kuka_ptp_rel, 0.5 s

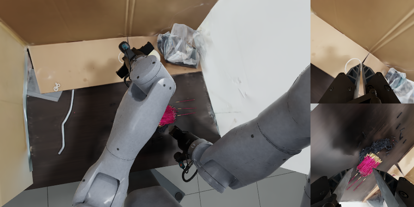R joints 18 -85 -85 -140 51 36 -43, 216 -141 75, 38 16 -91, 61 70 38, 49. L joints 72 -103 -62 -86 -58 20 80, 510 14 128, 59 16 -79, 59 -76 28, 2. Camera 271 68 713, 9 -22 -97, -10 -97 21

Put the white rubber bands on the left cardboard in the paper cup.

R: GRIP(49.8)
L: PTP_REL {A1 -5.21, A2 -4.75, A3 -1.12, A4 6.52, A5 -4.79, A6 -2.11, A7 2.70}
L: GRIP(0.0)
